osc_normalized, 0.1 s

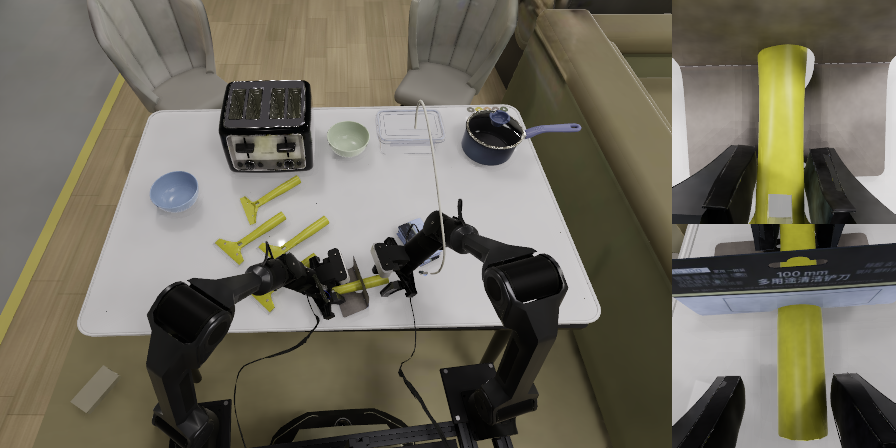R 293 -113 41, -14 51 -85, 98 21 -4, 44. L 279 -2 20, 10 -53 -84, -98 -19 0, 23. Camera -86 27 906, 54 -4 -84, -6 -100 0

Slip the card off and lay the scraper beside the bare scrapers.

[-0.006, 0.001, 0.047, 0.000, 0.007, -0.081, -0.07, 0.000, 0.000, 0.000, 0.000, 0.000, 0.000, 1.00]
